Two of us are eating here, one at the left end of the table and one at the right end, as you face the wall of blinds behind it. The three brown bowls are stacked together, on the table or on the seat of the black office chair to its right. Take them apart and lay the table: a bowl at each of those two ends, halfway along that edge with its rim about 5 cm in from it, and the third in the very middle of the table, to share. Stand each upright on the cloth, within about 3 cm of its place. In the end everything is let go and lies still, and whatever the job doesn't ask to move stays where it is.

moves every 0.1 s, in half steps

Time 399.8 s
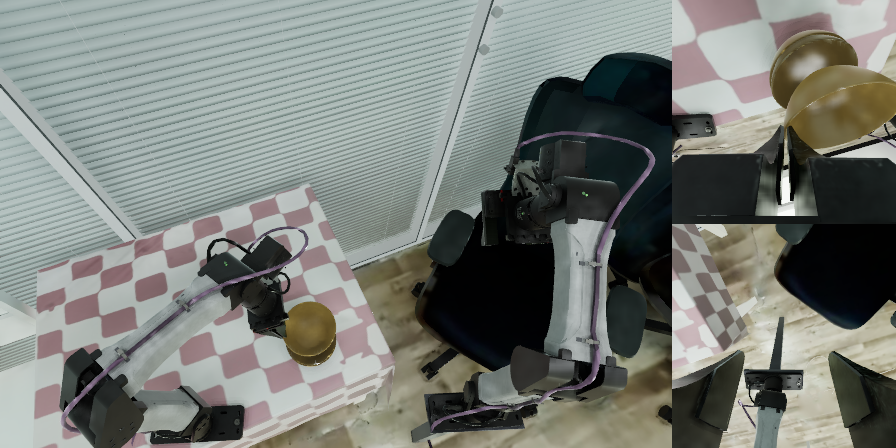C557 R589669349497589546600501505087 L474707311523597505595476522003

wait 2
L474492498500494500497
L447484495497488499497
L397468485497476499497
L359460474494470501497
L337462459489468501497
L332468445482470501497
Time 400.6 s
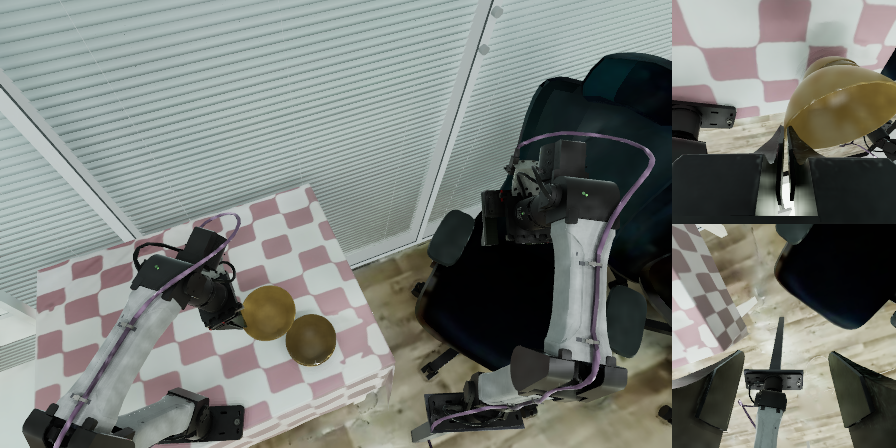C557 R589669349497589546600501505087 L453699314522596515587473542003

L334476442479474500497
L341474445482478496497
L345476449487484493497
L348484455488486491497
L348502459487486489497
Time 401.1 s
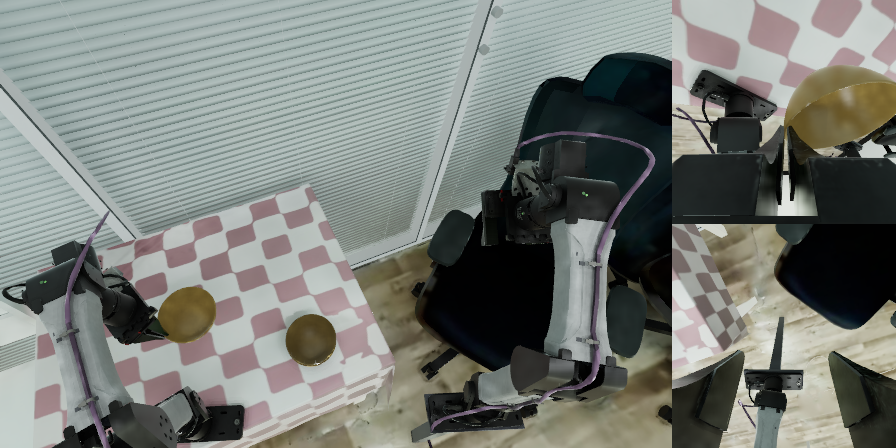C557 R589669349497589546600501505087 L412693306514598515565480573003

L347512465491486487497
L348526466493484488497
L345536470494482489497
L345554474495478491497
L337568481495476496497
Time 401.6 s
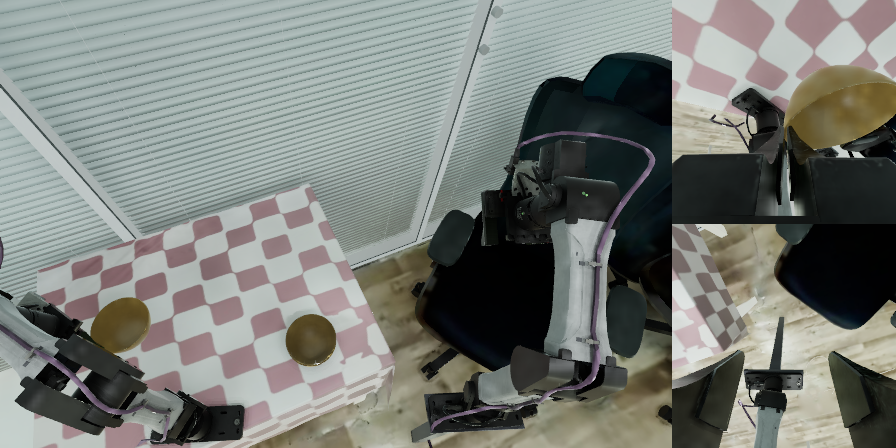C557 R589669349497589546600501505087 L380697299517598514546480587003

L332580484496472500497
L328586484496470502497
L338590483496470502497
L352596482496470500497
L396596488496478500497
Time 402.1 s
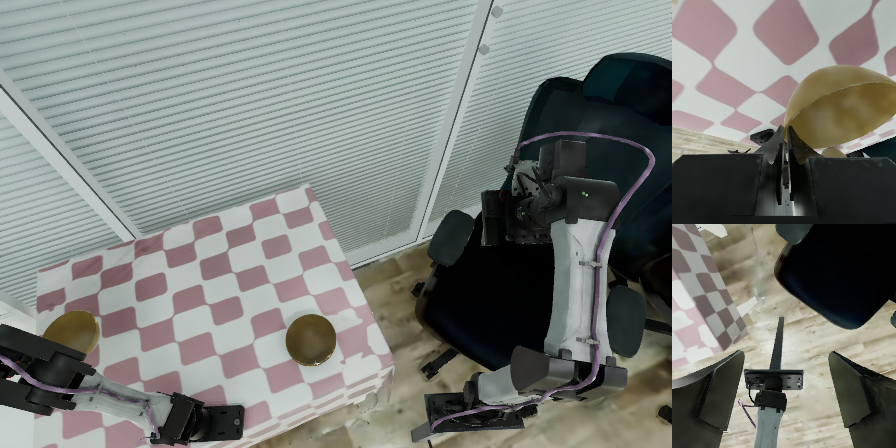C557 R589669349497589546600501505087 L349712296513598516528481594003

L433598493495484498497
L469592497496490497497
L483594498496494497497
L494586494496496493497
L499576494496496493497
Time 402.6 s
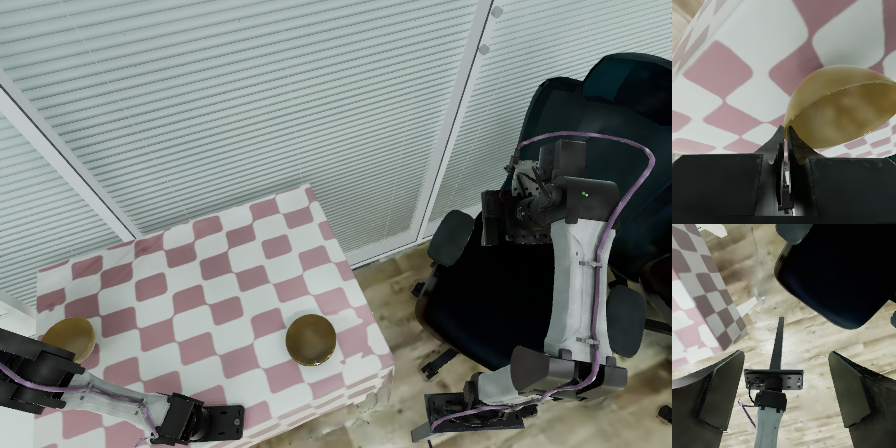C557 R589669349497589546600501505087 L343722296510598516524482595003

L499558494496496493497
L502548492496496493497
L504542491495498491497
L509540491497498490497
L510540490496498488497
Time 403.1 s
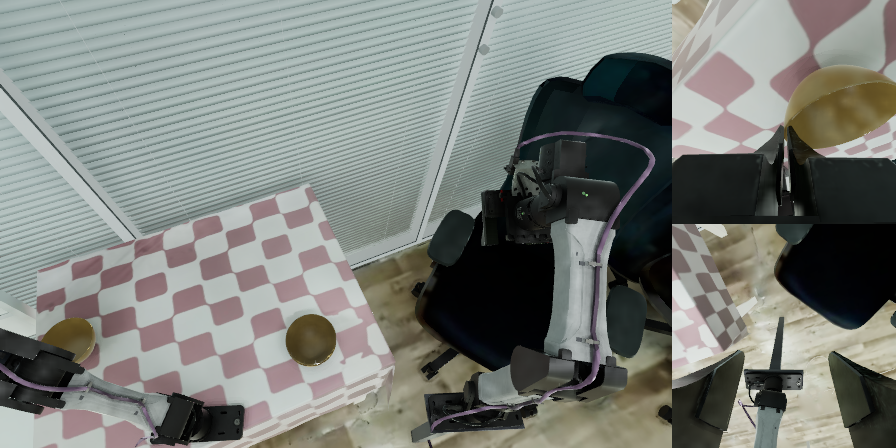C557 R589669349497589546600501505087 L341724296508598517524482595003

L510540490496498488497
L510536493496498488497
L509524495496498493497
L504508498
L502506499
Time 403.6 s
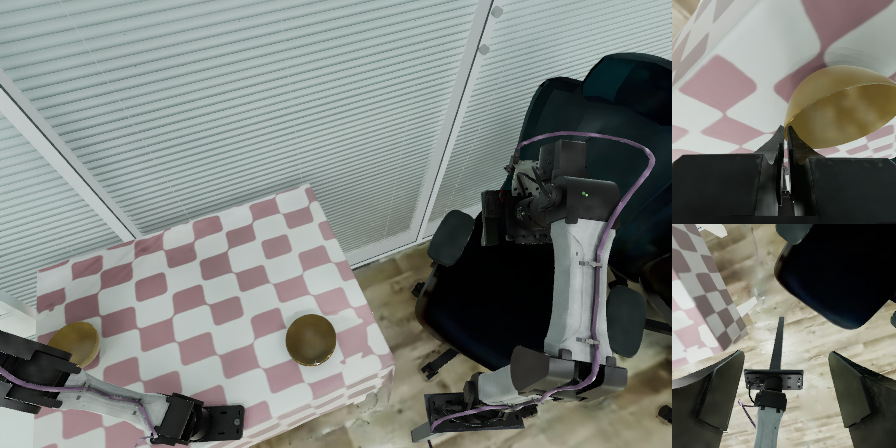C557 R589669349497589546600501505087 L343728295513598515522482596003

L502506499
L502506499
L503504501500500500537
L503502501500500500537
L499472498500502500528
L492440498
L495400496
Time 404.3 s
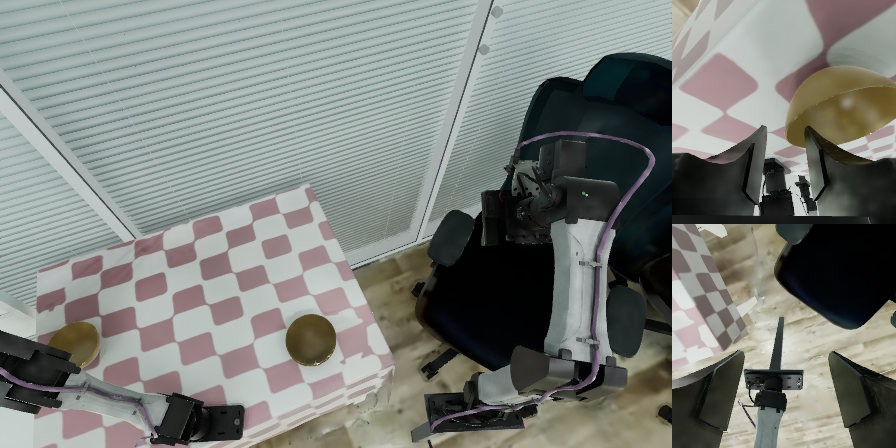C557 R589669349497589546600501505087 L342727295512598515521483596039

L504370491
L565384494503514496500
L622408498501526493500
L676436505502536492500
L688442516504542500500
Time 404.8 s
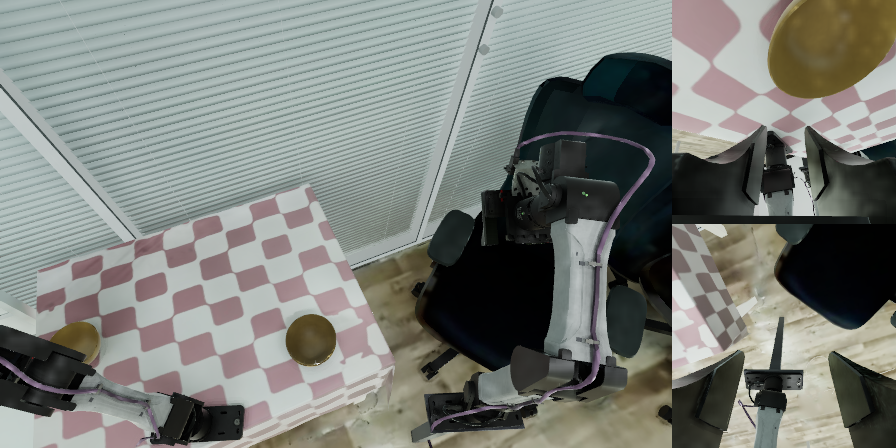C557 R589669349497589546600501505087 L358715295518598513528482594039

L683454524508546507500
L670464524512546509500
L659476525513544511500
L657480526515542510500
L661482529515540508500
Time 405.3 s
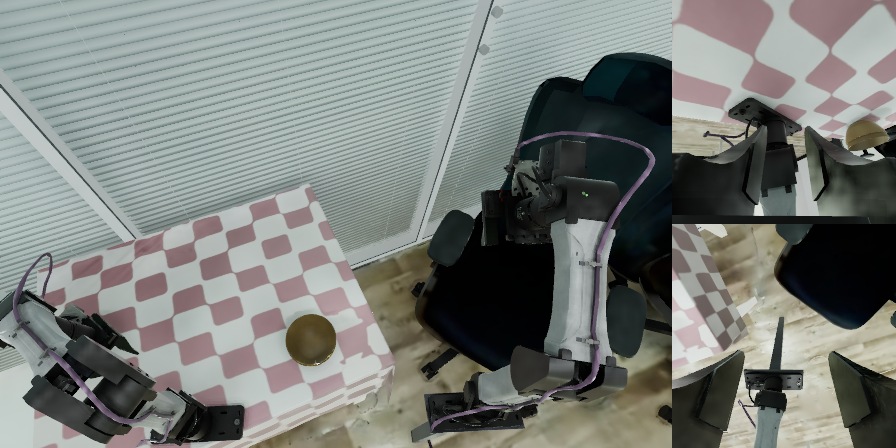C557 R589669349497589546600501505087 L394712298520598507556482581039

L664482530517536507500
L667482532517532502500
L672484532516528500500
L675486530516524496500
L677486529515520494500
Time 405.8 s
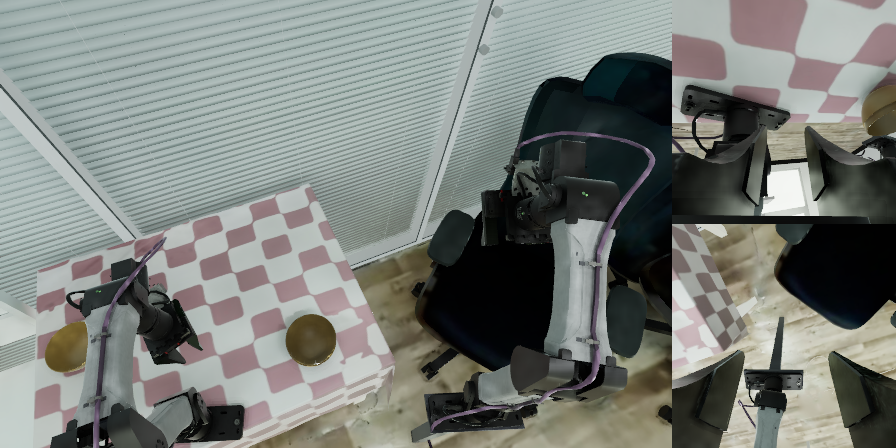C557 R589669349497589546600501505087 L427712302518598504581483556039

L676486532514516492500
L676486535513514491500
L672488537513510491500
L669486543514510492500
L643476550518506490500
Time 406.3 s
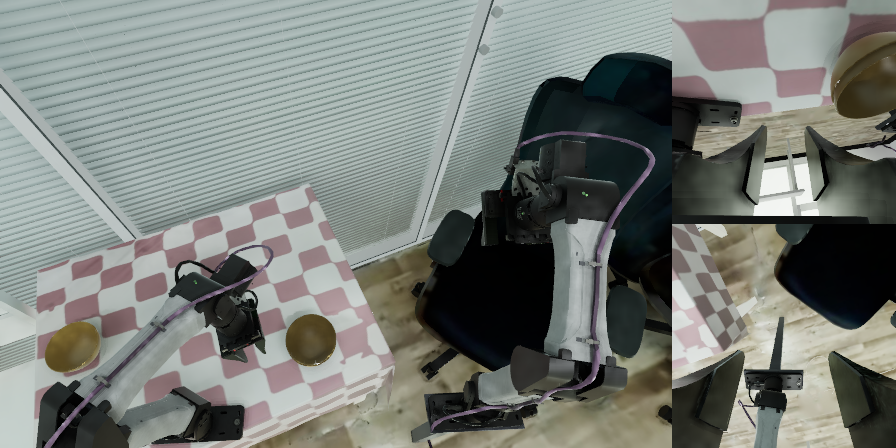C557 R589669349497589546600501505087 L461715303518598498592484535039

L619470552519502490500
L573468542518496488500
L540470533516496491500
L522468524513496491500
L518468520513498491500
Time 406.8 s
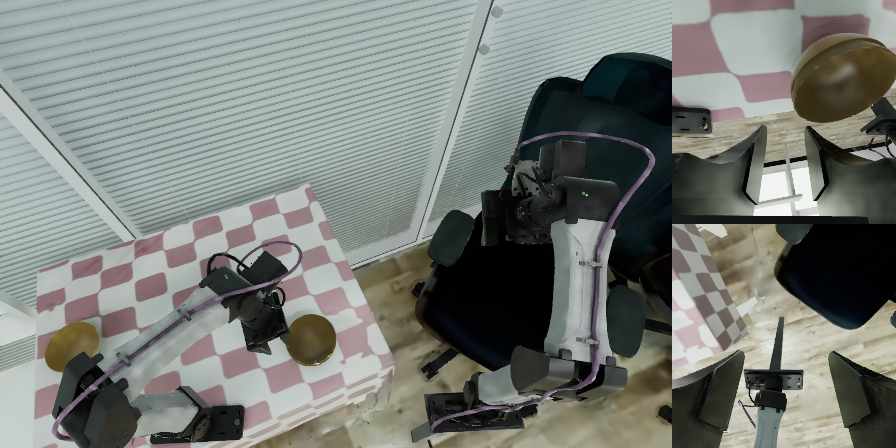C557 R589669349497589546600501505087 L470715307519598501592482535039

L517468518513500491500
L517470518511502492500
L514472513510502493500
L508480507509502495500
L503490501
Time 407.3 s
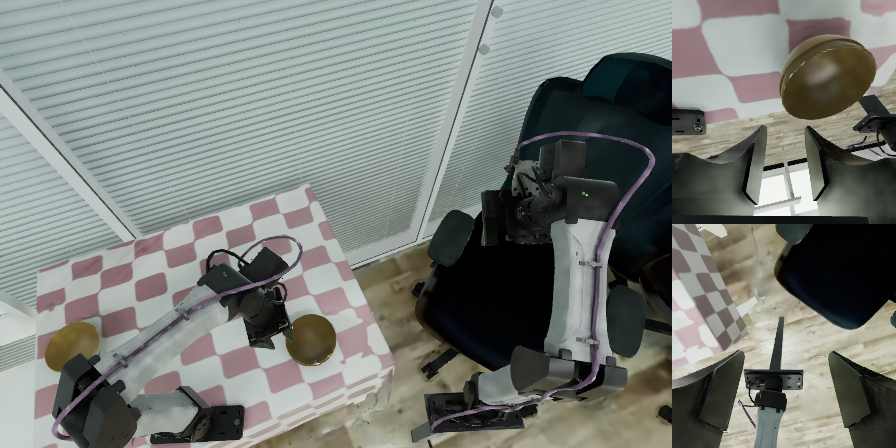C557 R589669349497589546600501505087 L472712309521598505591478535039

L500494500
L500494500
hold
hold
hold
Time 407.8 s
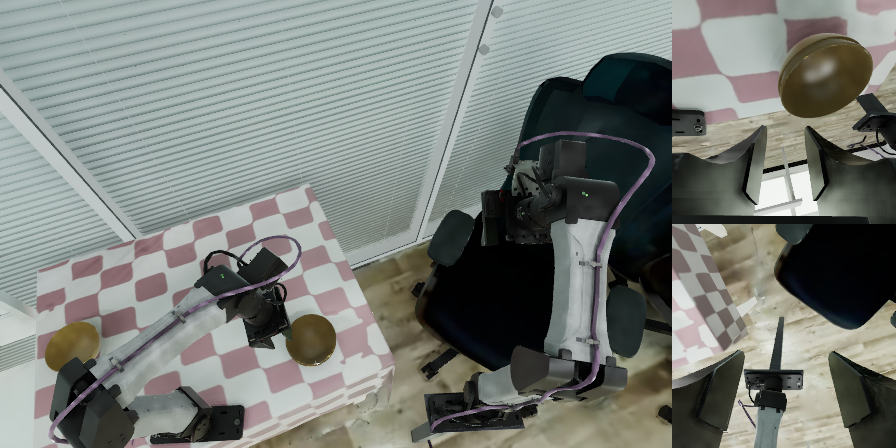C557 R589669349497589546600501505087 L472712309522597506591477534039

hold
L505530497501500497500
L511560494503500496500
L511578494
L512582496
L512558505
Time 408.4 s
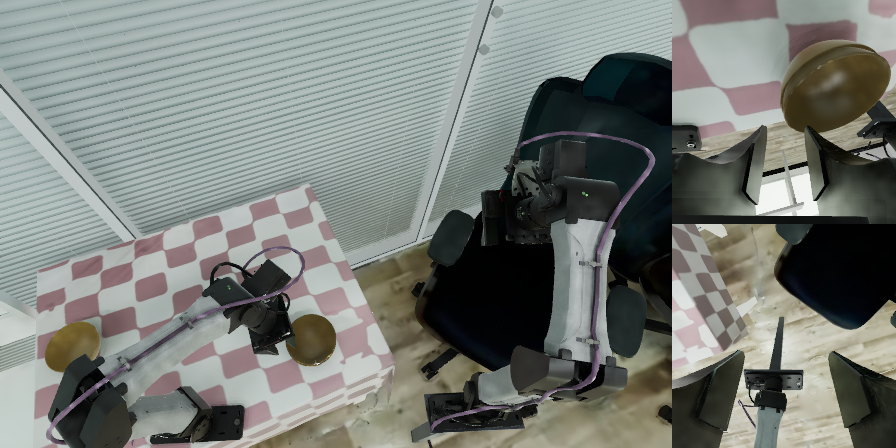C557 R589669349497589546600501505087 L474720308524597508591475533039

L508544507
L501534502498498501488
L496530497495500503488
L493528492493500504492
L493526492491500505500
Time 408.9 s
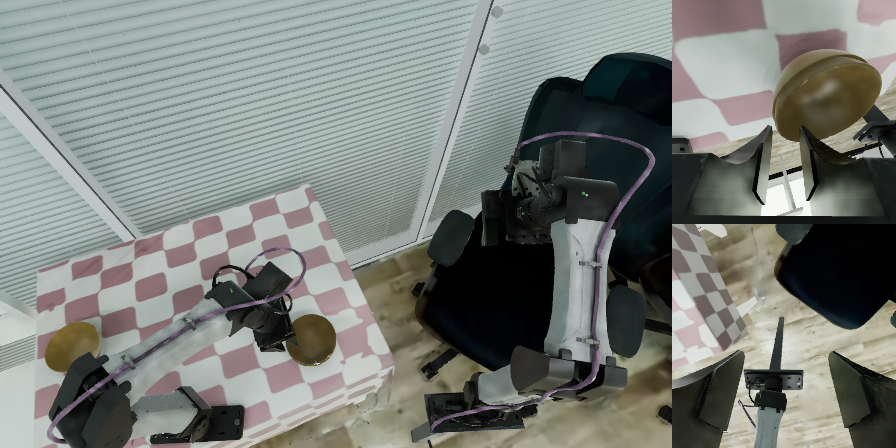C557 R589669349497589546600501505087 L476722309527596511590471532028

L493526490491500505500
L490526490491500505500
L492524489492500507472
L494514494495500503472
L499506498498500501486
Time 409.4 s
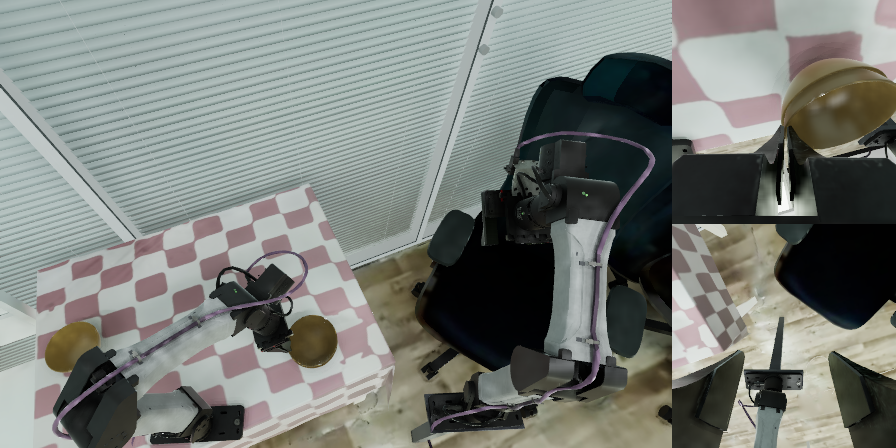C557 R589669349497589546600501505087 L475725308524597509591475534003

hold
hold
hold
L499474498
L501448497
L502420499
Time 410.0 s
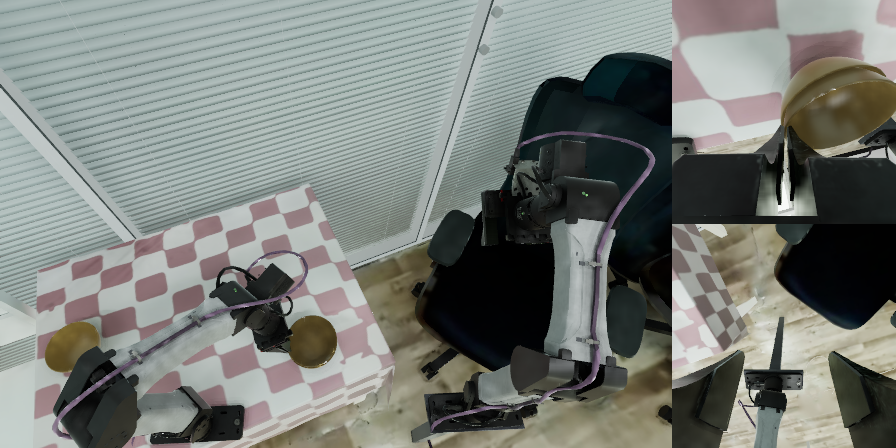C557 R589669349497589546600501505087 L475723308523597508591475534003

L503394501
L498414496
L492446489
L488472482
L491476487
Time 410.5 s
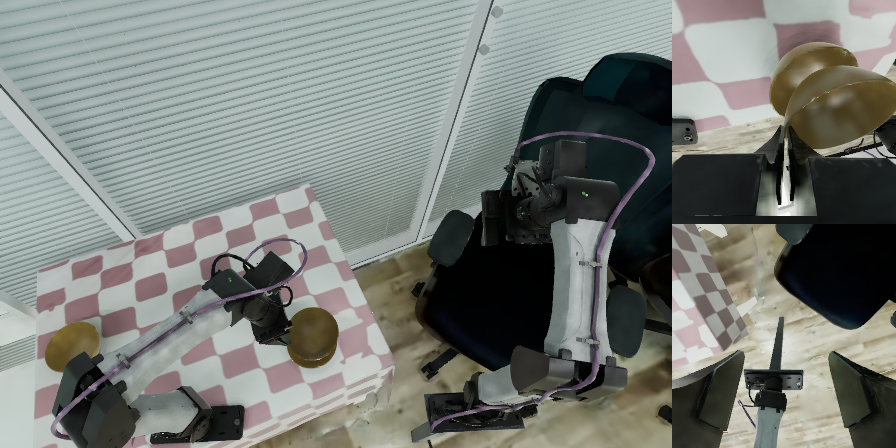C557 R589669349497589546600501505087 L475715309523597508591475534003

L495476491
L497474495
L501476497
L503480501
L502490499
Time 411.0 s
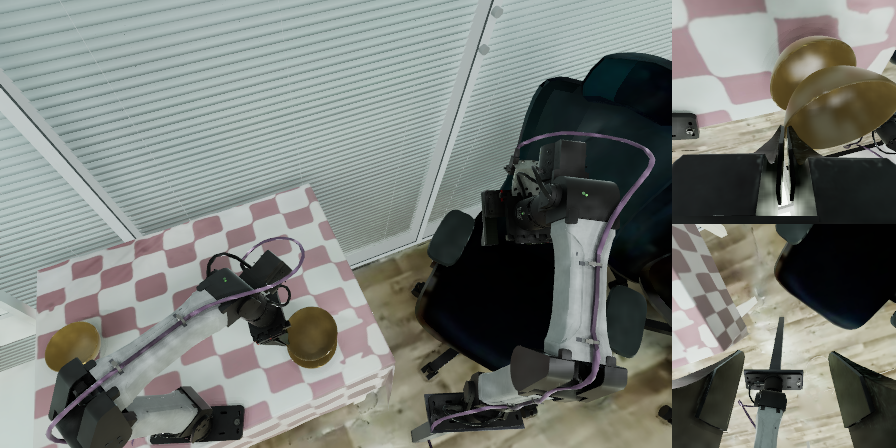C557 R589669349497589546600501505087 L475712309524597509591475534003

hold
hold
hold
hold
L500488525
L499476548498500501497
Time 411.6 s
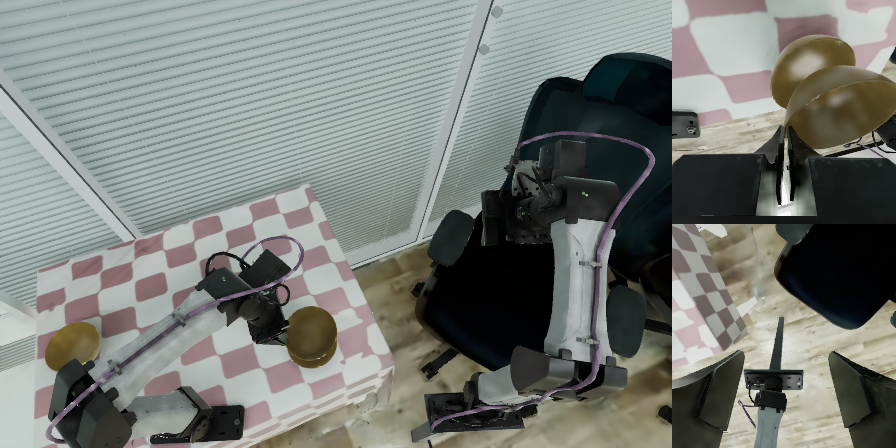C557 R589669349497589546600501505087 L475710310524597509590474534003

L495462591496498502497
L491464618492500507497
L485482636487502509497
L481496642485504510497
L480534636482504510497
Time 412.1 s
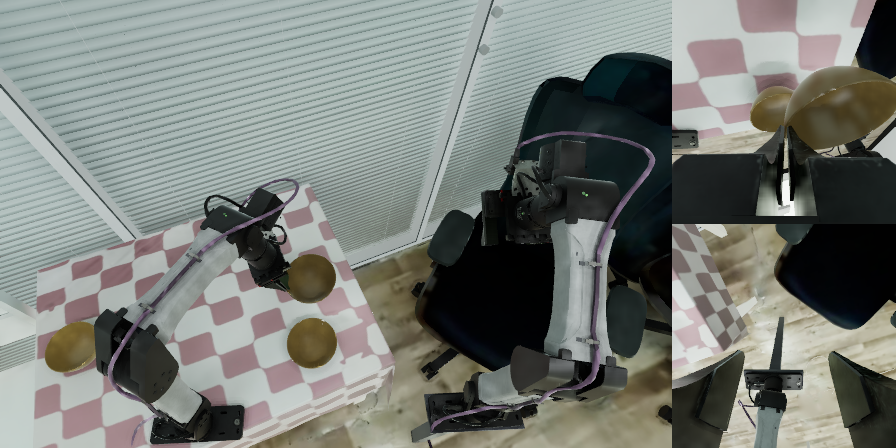C557 R589669349497589546600501505087 L474701339523597512589475538003

L479564630482504510497
L483592603481504508497
L487604585483504507497
L492600552487504505497
L498594538492504502497
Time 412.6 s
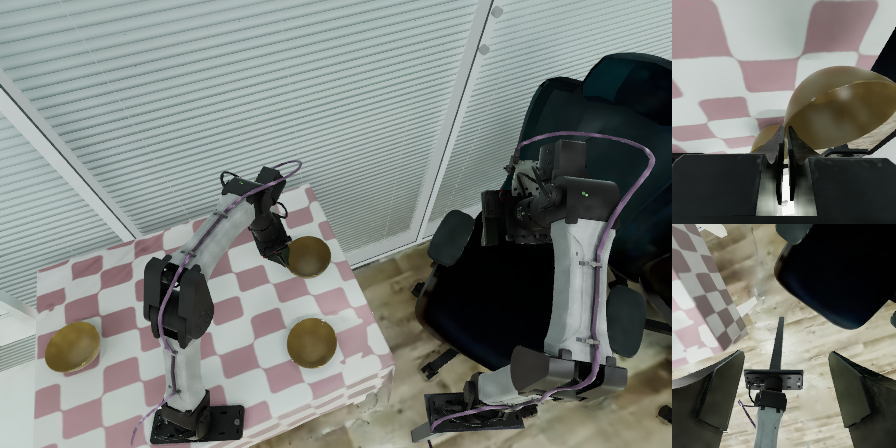C557 R589669349497589546600501505087 L471715358518598503590482540003

L500586525
L501590518
L499586510
L498576505
L498560505
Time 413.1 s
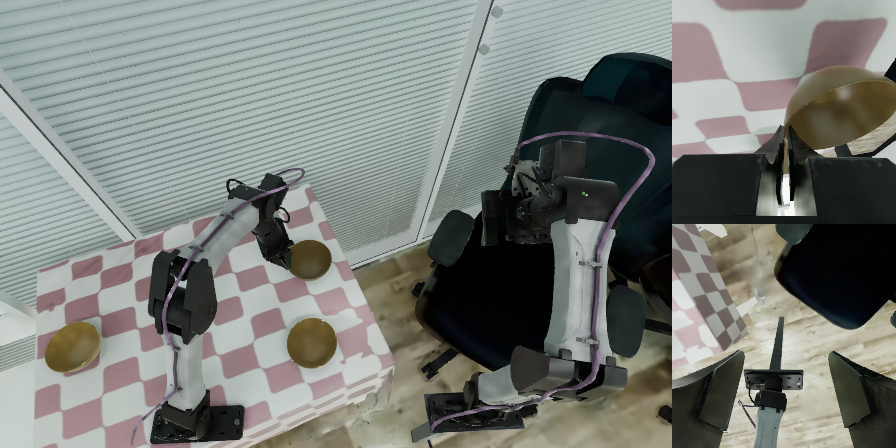C557 R589669349497589546600501505087 L471722360518598504591482538003

L497550504
L496546502494500501497
L496546497491500500497
L495546496491500500498
L495540496492500502497
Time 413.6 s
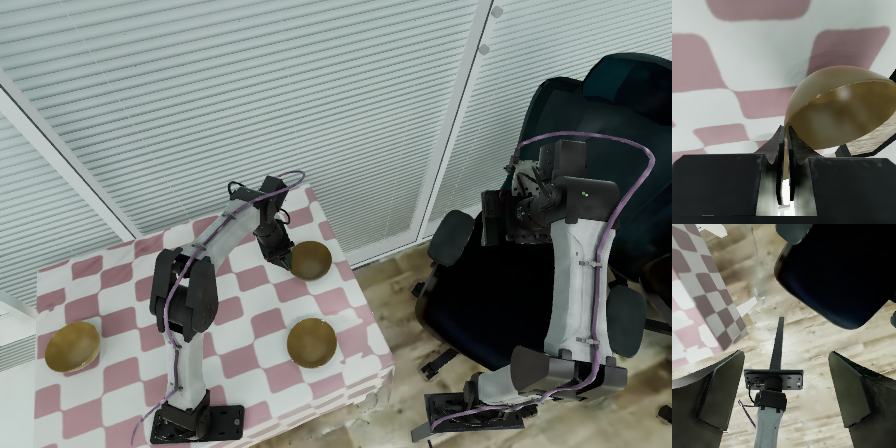C557 R589669349497589546600501505087 L471726360518598503590482539003

L498524496
L501506502
hold
hold
hold
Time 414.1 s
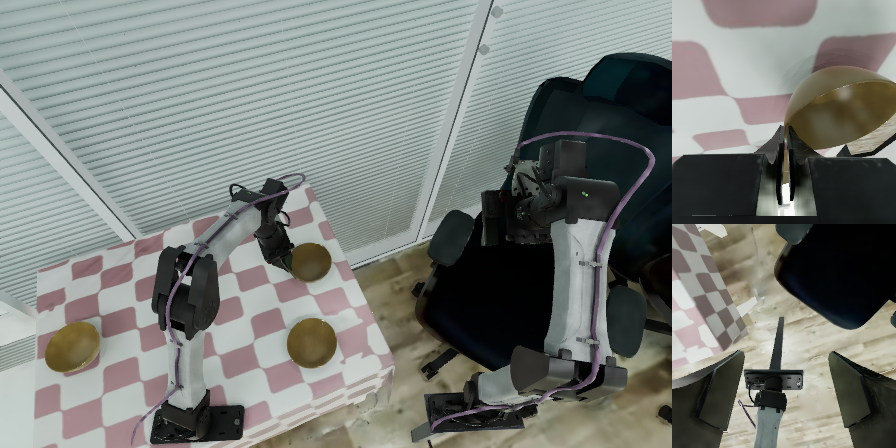C557 R589669349497589546600501505087 L471728361519598502590482539003

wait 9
L499500498500500500538
L499500498500500500538
L496470497500500500528
L494442497
L489404488
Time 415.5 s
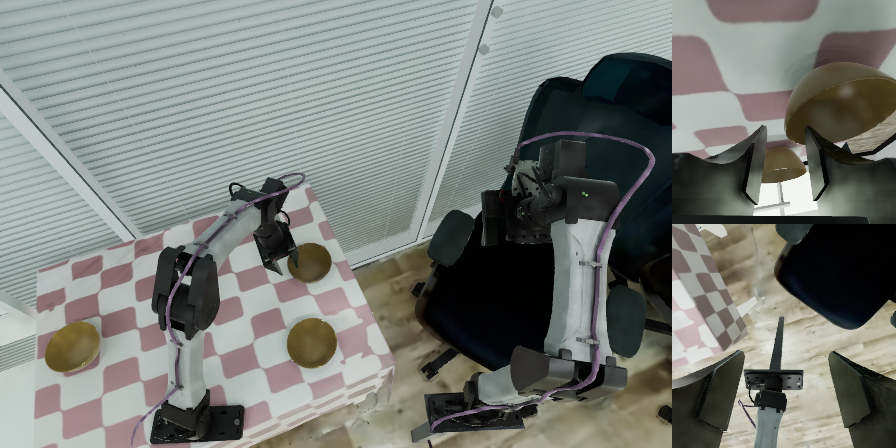C557 R589669349497589546600501505087 L471726360518598501591483539039

L488370482
L490396423503506496500
L493426370504512495500
L500460323507516492500
L518478327516518487500
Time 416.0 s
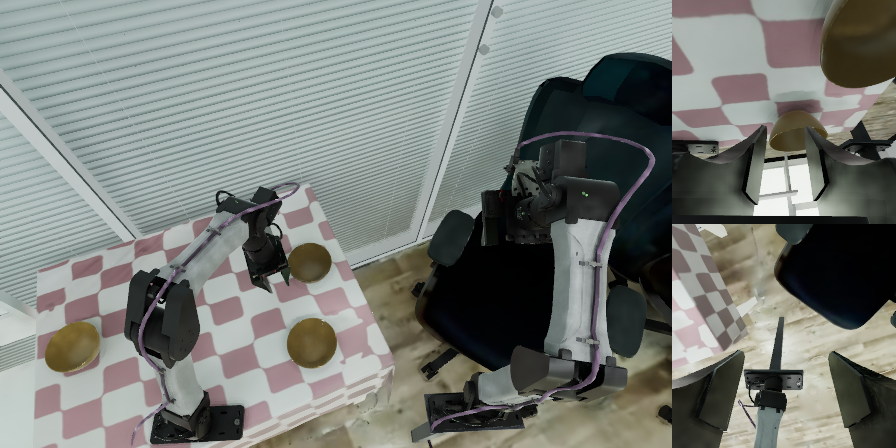C557 R589669349497589546600501505087 L467716339517599496593486534039

L530494345523518483500
L534502361524516480500
L533500396522508481500
L532496424520504482500
L526488468517496484500
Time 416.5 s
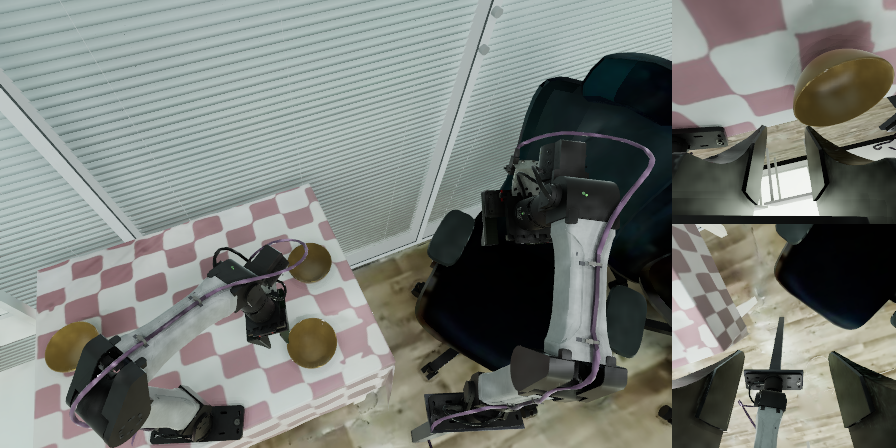C557 R589669349497589546600501505087 L470720309520598498596481520039

L520486496513494486500
L517482511511492487500
L515482510510494490500
L511482508509494491500
L511482508509494491500
